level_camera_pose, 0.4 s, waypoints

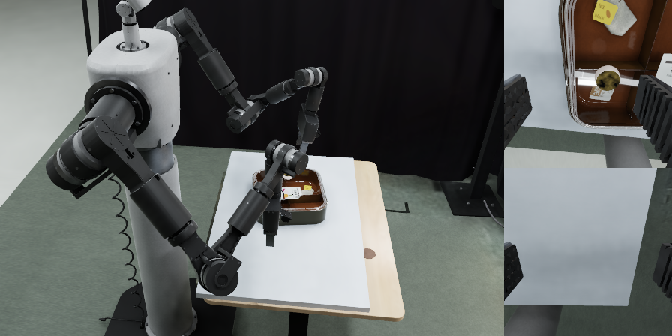R 57 988 1111, -1 100 0, -10 0 -99, 80. L 179 975 1561, -17 98 -1, 6 0 -100, 62. Camera 1159, 0 56 83, 100 0 0
R514747528499600500490500401080 L545744640483598499506500400062

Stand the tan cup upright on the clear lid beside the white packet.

done
